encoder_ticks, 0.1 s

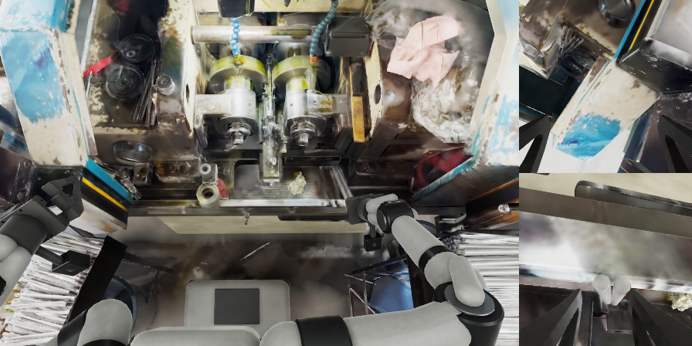R joints -63 74 -92 -92 -96 -22 -1, 357 -372 77, 36 6 -93, -17 98 -1, 39. L joints 44 71 127 -140 29 -36 -90, 276 255 472, 77 1 -63, -35 84 -41, 89. Camera 104 -97 1080, 33 0 -94, 0 -100 0
1336,2888,999,998,955,1802,2035,39,2543,2855,3488,451,2383,1633,1022,89

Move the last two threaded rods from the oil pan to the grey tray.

1351,2875,1000,1010,943,1814,2043,40,2543,2855,3488,451,2383,1633,1022,89
